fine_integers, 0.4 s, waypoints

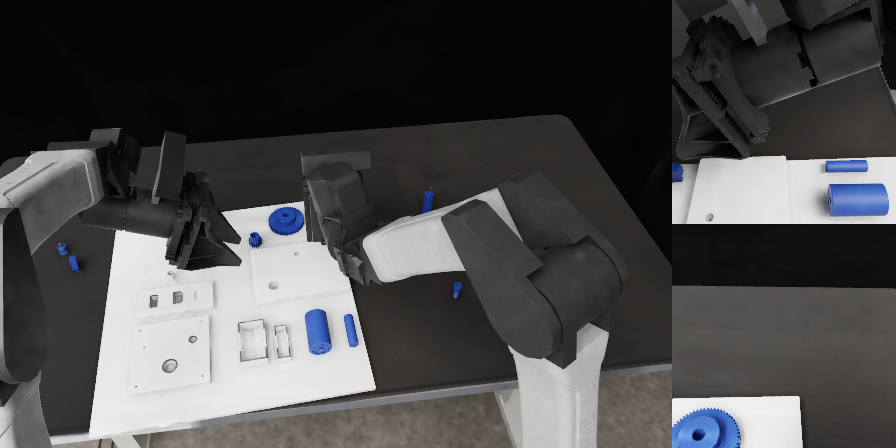R 479 -68 78, 92 4 -40, 3 -100 -2, 37. L 383 80 135, 0 -91 -40, -100 0 0, 38. Camera -117 0 707, 68 -9 -73, -14 -99 -1
47940,-6771,7842,-26025,-250,-17004,3692,38349,8012,13517,15094,-15062,9801,3751

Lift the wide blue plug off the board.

50425,-6280,4899,-25962,-614,-17003,3692,38350,8014,13514,15083,-15079,9817,3721
